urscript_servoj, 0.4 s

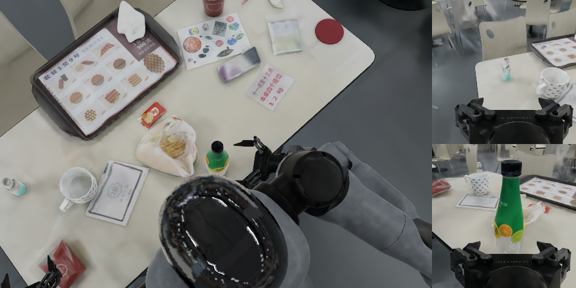R joints -136 68 54 125 11 6 -40, 197 -214 88, 66 55 -50, 64 -77 0, 102. L joints 128 -72 -75 -137 -28 31 31, 306 341 182, 80 -21 -57, -27 -96 -2, 102. Camera -51 49 1416, 23 -19 -95, -65 -76 0
servoj([-2.3761, 1.1939, 0.9375, 2.1895, 0.1898, 0.1049, -0.7057]) # right
rq_move(0) # right
servoj([2.2417, -1.2494, -1.3044, -2.3909, -0.4840, 0.5331, 0.5362]) # left
rq_move(0) # left

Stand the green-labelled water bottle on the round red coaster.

servoj([-2.2874, 1.1875, 0.8571, 2.1684, 0.1446, 0.0561, -0.6730]) # right
